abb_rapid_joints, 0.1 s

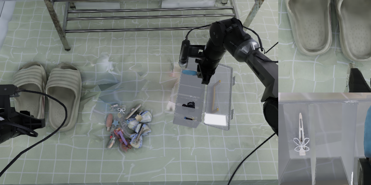R joints 16 124 -103 3 69 -61, 432 -160 62, 6 3 -100, 97 -22 5, 7. L joints 21 56 -39 -16 48 24, 237 336 168, 50 0 -86, 2 -100 1, 20. Camera 9 49 761, 45 0 -89, -1 -100 0
T_ROB_R: MoveAbsJ [16.1,124.4,-102.8,2.8,68.7,-60.7], vmax, fine, tool0;
T_ROB_R: g_MoveTo 7.0;
T_ROB_L: MoveAbsJ [20.6,55.5,-39.0,-16.1,48.5,23.6], vmax, fine, tool0;
T_ROB_L: g_MoveTo 20.1;

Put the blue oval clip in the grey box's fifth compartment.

T_ROB_R: MoveAbsJ [16.0,125.3,-102.7,2.5,68.3,-60.7], vmax, fine, tool0;
T_ROB_R: g_MoveTo 20.1;
T_ROB_L: g_MoveTo 19.4;
